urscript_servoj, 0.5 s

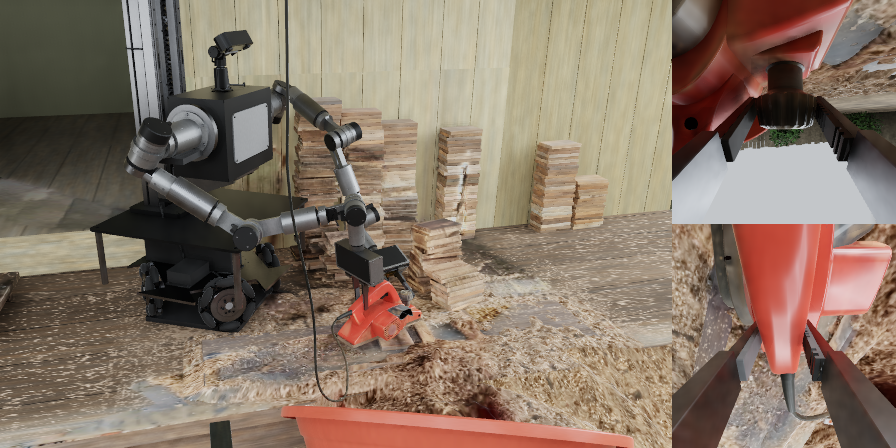R joints 147 -101 -108 -45 14 97 -34, 472 -107 136, 5 10 -99, 83 -56 -1, 29. L joints -154 -113 -64 -49 14 47 -19, 562 36 109, 71 -52 -47, 59 81 0, 44. Camera 942 -1615 951, -32 88 -34, 94 34 0
servoj([2.5726, -1.7673, -1.8834, -0.7867, 0.2394, 1.6982, -0.5941]) # right
rq_move(175) # right
servoj([-2.6915, -1.9779, -1.1253, -0.8483, 0.2412, 0.8213, -0.3381]) # left
rq_move(133) # left

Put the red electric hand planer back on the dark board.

servoj([2.4846, -1.7644, -1.8583, -0.9420, 0.1653, 1.7957, -0.5269]) # right
rq_move(255) # right
servoj([-2.6912, -1.9972, -1.1149, -0.8454, 0.3096, 0.8305, -0.3609]) # left
rq_move(255) # left
